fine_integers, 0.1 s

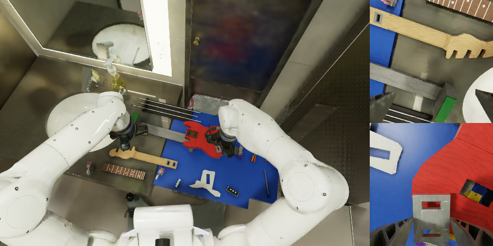R 391 -219 134, 0 0 -100, 99 14 0, 34. L 425 153 202, 17 -2 -99, -7 100 -3, 85. Camera 40 -39 1083, 44 -2 -90, -2 -100 1
39118,-21909,13443,-20609,-23710,-16,3385,42513,15324,20232,-1051,29713,-339,8467

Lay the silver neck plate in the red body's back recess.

40403,-20221,13631,-21408,-22993,1,0,42516,15332,20239,-1045,29718,-360,8560
